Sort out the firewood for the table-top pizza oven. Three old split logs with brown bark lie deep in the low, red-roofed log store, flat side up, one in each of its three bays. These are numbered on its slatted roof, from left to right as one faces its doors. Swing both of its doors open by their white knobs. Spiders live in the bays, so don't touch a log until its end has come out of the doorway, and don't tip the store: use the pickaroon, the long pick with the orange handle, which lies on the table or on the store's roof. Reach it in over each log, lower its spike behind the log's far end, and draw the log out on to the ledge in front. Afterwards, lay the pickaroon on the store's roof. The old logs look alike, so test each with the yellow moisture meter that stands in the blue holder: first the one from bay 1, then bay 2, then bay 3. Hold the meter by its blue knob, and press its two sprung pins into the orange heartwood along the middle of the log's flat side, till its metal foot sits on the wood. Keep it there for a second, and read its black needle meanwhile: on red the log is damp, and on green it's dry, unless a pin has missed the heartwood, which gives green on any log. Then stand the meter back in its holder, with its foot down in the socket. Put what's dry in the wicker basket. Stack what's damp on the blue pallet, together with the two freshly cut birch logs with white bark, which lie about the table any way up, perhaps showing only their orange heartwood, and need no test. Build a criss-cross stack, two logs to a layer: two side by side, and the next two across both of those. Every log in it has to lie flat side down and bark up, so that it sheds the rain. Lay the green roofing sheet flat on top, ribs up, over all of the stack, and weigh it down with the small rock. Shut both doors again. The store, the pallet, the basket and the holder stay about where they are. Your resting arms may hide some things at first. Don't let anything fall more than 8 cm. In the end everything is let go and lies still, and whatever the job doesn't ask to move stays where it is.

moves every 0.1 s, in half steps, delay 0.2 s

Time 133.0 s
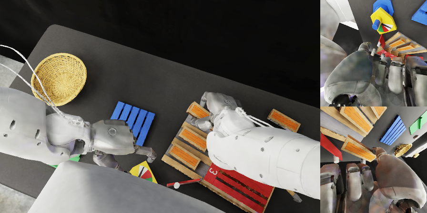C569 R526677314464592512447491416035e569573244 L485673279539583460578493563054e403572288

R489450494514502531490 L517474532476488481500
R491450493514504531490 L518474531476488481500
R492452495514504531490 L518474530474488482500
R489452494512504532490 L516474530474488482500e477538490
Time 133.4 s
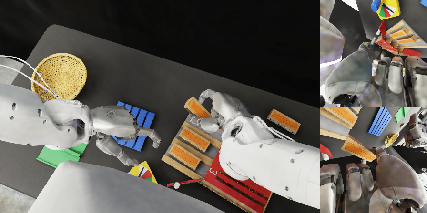C569 R523666312444579523448487415035e578573237 L489667286554568450570496571054e397578287

R489452494512504532490 L516474530474488482500e476540488
R491452493514504531490 L516474530474486482500
R490452491514504531490 L518474530474488482500
R488452492514502531490 L518474531474488482500
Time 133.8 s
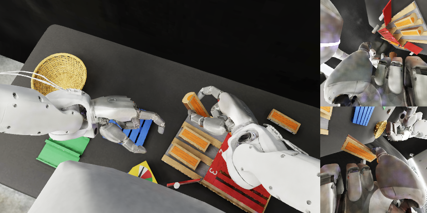C569 R521657311429564530449484415035e586576229 L492662292566551445564501577054e394585285

R489454494514502531490 L520474529476488481500e484548487
R489454494511504530490 L518474530476488481500e477558479
R488452492512504532490 L512480532472486483500
R488452492514504531490e516540470 L516478530474488482500
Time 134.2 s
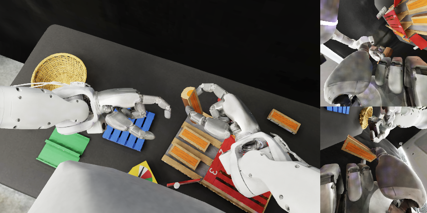C569 R518645309416539538452480415035e592583221 L497654300578527444556508582054e392593283

R490454491514504531490 L519476527474488482500
R491458493511502530490 L516478526475488484500
R491460493510502526490 L516478526478490483500e502536489
R492472495509502518490 L513484518484494487500e499532487
